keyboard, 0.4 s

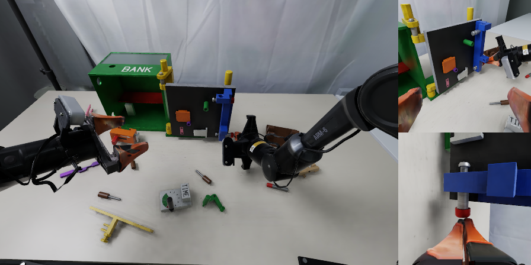R 128 424 417, -20 46 86, 2 -88 48, 0. L -158 287 291, 73 26 64, 66 2 -76, 100. Camera 481, 0 70 72, 100 0 0

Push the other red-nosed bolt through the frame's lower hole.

R> a17 r2 w1 i1 q1
